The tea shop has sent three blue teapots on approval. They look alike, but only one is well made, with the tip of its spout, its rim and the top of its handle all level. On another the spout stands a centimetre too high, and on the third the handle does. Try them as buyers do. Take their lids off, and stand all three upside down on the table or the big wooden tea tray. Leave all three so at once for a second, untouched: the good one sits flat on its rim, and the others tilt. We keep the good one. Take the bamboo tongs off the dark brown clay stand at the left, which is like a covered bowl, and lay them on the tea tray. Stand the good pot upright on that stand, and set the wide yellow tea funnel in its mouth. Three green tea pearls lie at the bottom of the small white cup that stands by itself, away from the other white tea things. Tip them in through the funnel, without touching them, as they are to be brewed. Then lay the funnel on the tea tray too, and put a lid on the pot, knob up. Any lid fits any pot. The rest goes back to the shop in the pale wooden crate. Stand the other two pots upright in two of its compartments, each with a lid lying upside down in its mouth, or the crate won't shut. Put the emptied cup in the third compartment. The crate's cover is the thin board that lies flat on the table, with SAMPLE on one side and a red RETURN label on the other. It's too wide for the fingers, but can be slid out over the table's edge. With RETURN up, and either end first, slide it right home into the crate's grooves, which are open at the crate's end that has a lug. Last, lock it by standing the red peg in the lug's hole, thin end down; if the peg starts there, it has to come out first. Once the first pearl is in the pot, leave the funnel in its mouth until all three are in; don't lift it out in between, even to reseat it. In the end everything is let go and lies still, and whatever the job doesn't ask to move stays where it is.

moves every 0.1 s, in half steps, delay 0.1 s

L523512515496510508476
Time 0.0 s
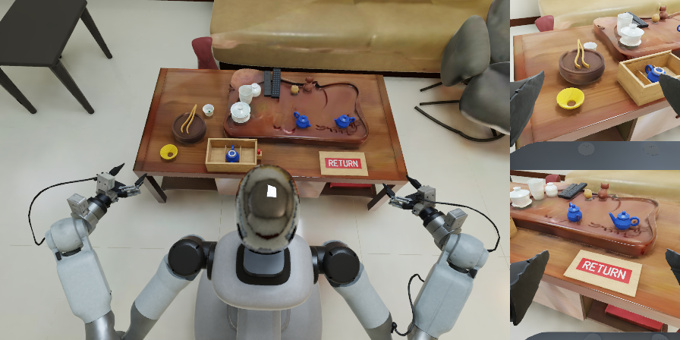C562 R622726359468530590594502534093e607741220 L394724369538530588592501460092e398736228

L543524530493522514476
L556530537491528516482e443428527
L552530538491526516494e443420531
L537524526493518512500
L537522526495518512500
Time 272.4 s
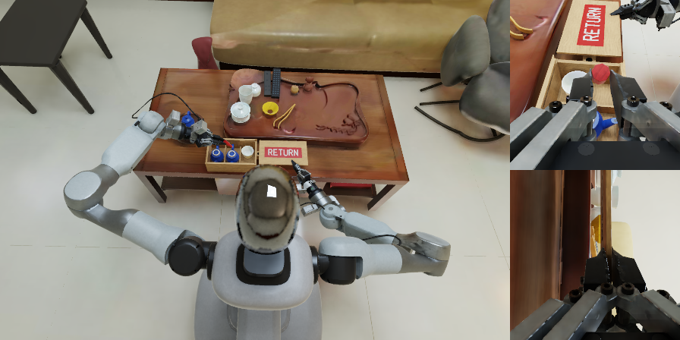C562 R541777408452500588499400499004e642735293 L470750413588548504505500400014e375696326

R480502499
R478504499
R482506499
R484506499
R486506499
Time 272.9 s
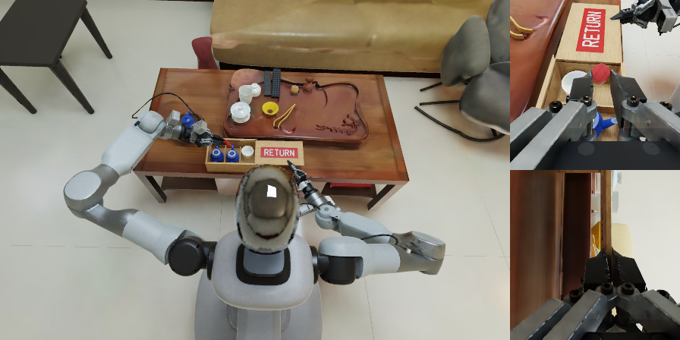C562 R536777408452500588499400499004e640739294 L470750413588548504505500400014e375696326

R488504499
R490504500
R490502500
R490504498e494516494
R490504498e494518492
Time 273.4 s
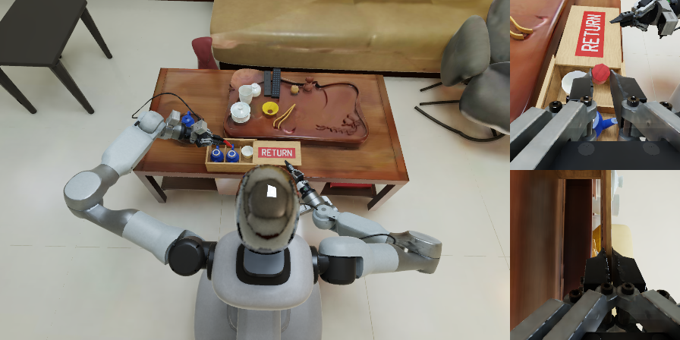C562 R534777408452500588499400499004e639741295 L470750413588548504505500400014e375696326

R494504498
R498502498
hold
hold
R500504498
R500504498
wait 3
R488502499
R476502499
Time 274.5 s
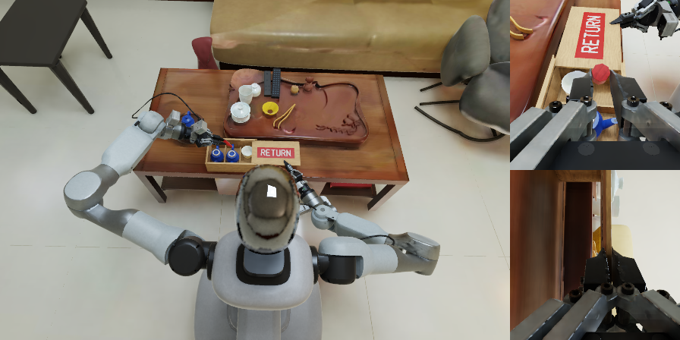C562 R532778408453500588499400499004e639744295 L470750413588548504505500400014e375696326

R470502499
R470502501
R474502501
R478502501e486528497
R482502501e488526493
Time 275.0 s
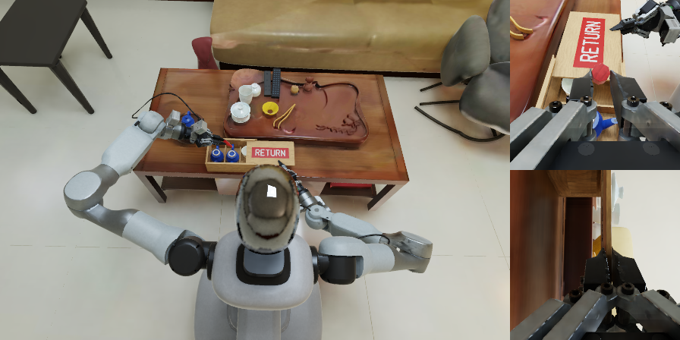C562 R526778408452500588499400499004e636748297 L470750413588548504505500400014e375696326

R490502498
R492502500
R492502500
R490502500
R490502500e490518490
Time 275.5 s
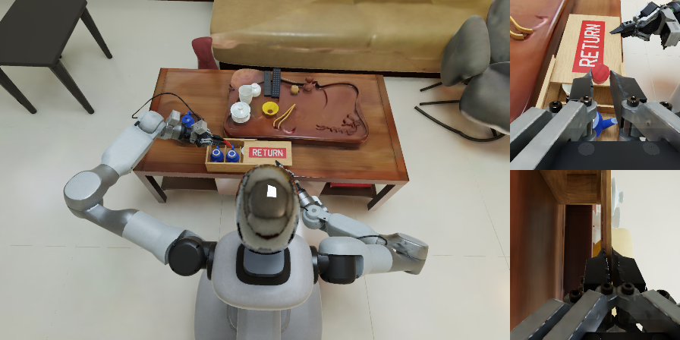C562 R523778408452500588499400499004e634753296 L470750413588548504505500400014e375696326

R488502501e489520488
R492502500
R496502500500500500517
R500502500500500500517
R500502500500500500514
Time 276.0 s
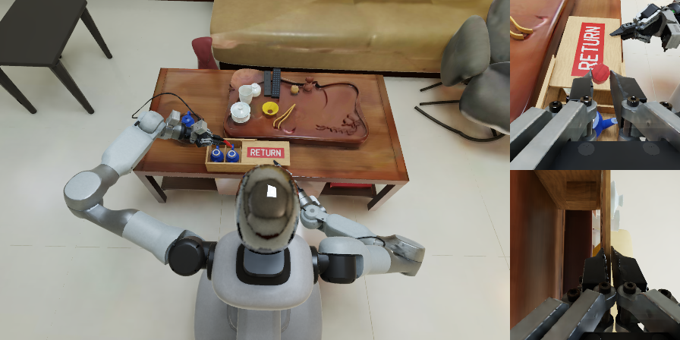C562 R521778408452500588499400499010e633755295 L470750413588548504505500400014e375696326

R500502500500500500505
hold
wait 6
R513502475
R528502451
R534496448496494490481
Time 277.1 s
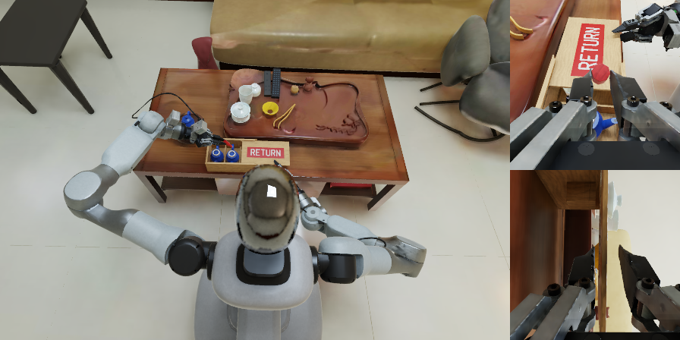C562 R523778405452499588500400499020e634752293 L470750413588548504505500400014e375696326

R530488457491490482481
R529474479491486476488e539410476
R524470495491482472500e531410483
R528470509491482470500
R529472515491482470500
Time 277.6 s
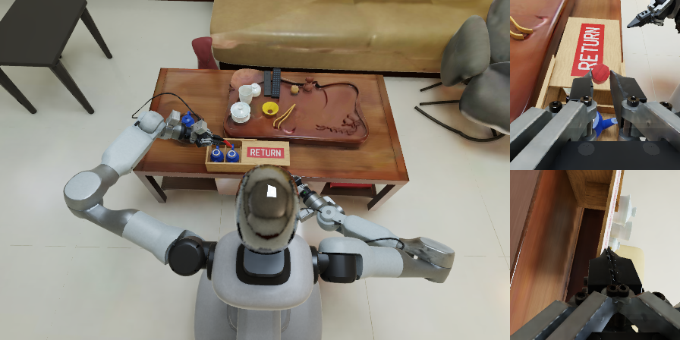C562 R531776398443520579477403508000e643732288 L470750413588548504505500400014e375696326

R529474521493482470500
R529478525493482468500
R531484531493482468500
R534484534493482470500
R532488537493484470500
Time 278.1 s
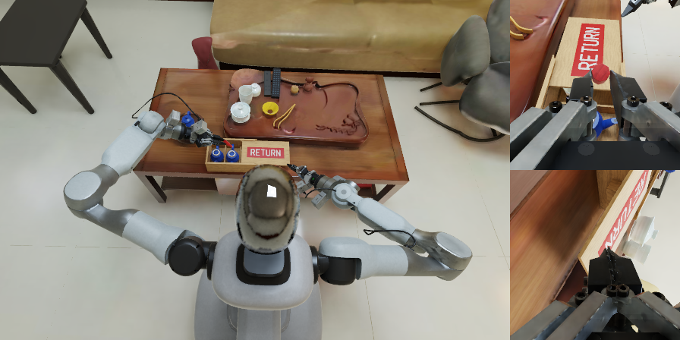C562 R536774401438542566452413511000e645722289 L470750413588548504505500400014e375696326

R528488537493484470500
R524490537493482470500
R524490541493484470500
R522494541491484472500
R518496539491482472500e472544577
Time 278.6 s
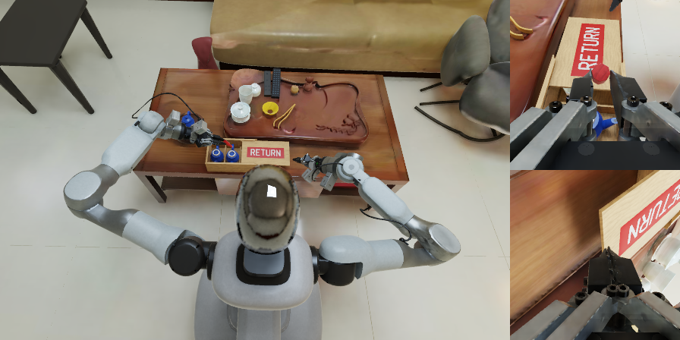C562 R542775408443565550428431508000e642729300 L470750413588548504505500400014e375696326

R516504539491484470500e468534584
R510504538493484472500
R505500524495490484500
R499504518498496494500
R497514512498498496500
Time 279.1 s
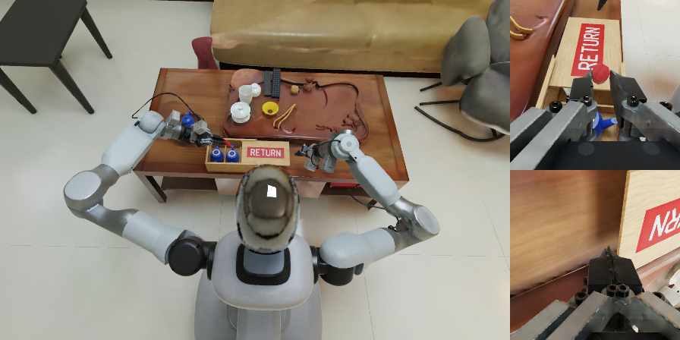C562 R545777415453579538415448502000e636735317 L470750413588548504505500400014e375696326

R492516510498498496500
R496510510500498496500e499486516
R498506508500498496500e501480514
R502506508
R500506508500500496500
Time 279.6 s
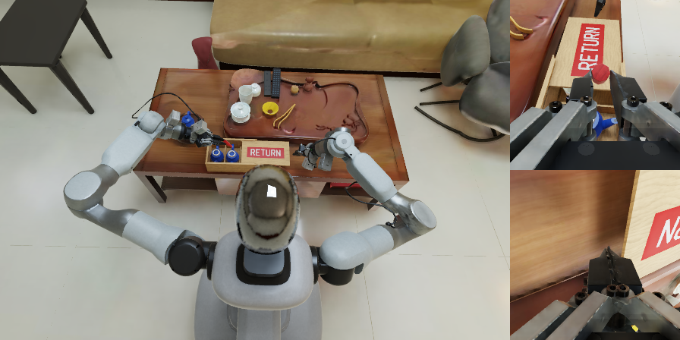C562 R544780417454581536413451501000e634735321 L470750413588548504505500400014e375696326

R498506506
R496504506500498498500e500484510
R498504506e502480508
R504500506
R506498504
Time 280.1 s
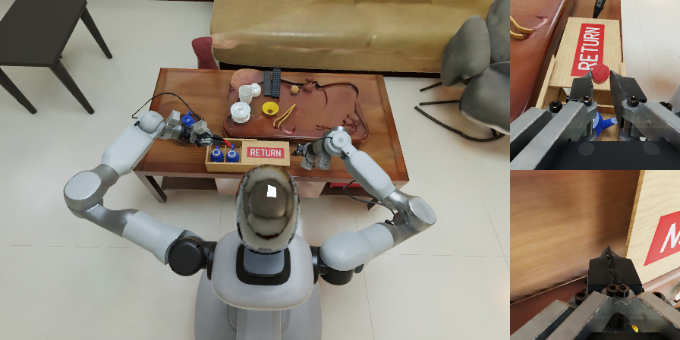C562 R542782418455582535412452500000e634733323 L470750413588548504505500400014e375696326

R506496504
R504496504
R504496504
R504496502
R504496502
R502496502
R502496502
R502496502
R502496502
R502496502
R502496502
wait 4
R482498501
R464496500
R444494497
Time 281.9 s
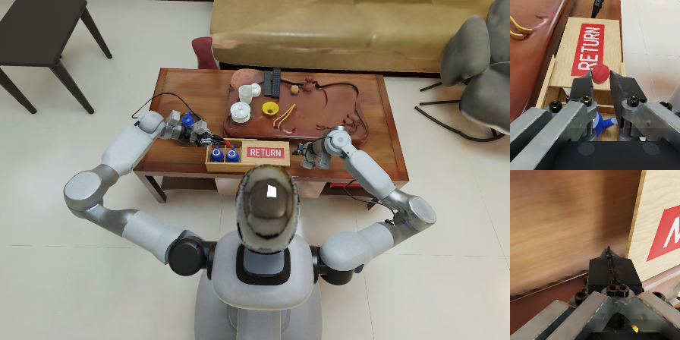C562 R541782418456582536412453501000e633733325 L470750413588548504505500400014e375696326

R440494497
R438494497
R438494497
R438496497
R438496497
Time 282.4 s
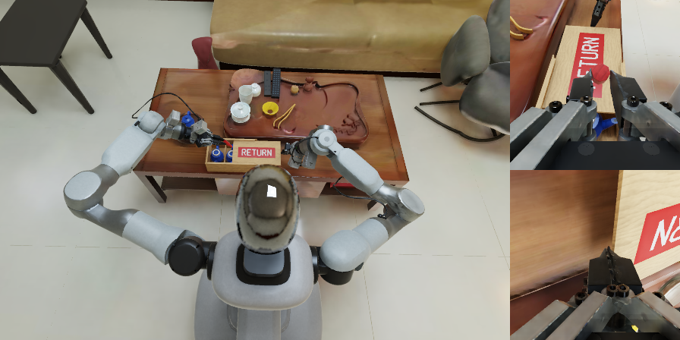C562 R528781418456582536412453501000e627735333 L470750413588548504505500400014e375696326

R440498497
R440496499
R440498499e466498540
R446498501e468496538
R468500501
